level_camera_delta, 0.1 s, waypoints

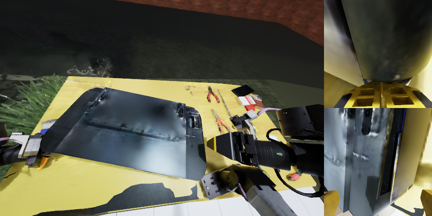R 202 283 41, -67 71 22, 73 69 -2, 88. L -308 419 55, 91 32 26, 28 -1 -96, 0. Camera 454, 10 86 51, 99 -12 0

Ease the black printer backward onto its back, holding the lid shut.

R485510512495508499499 L501511501497501501500
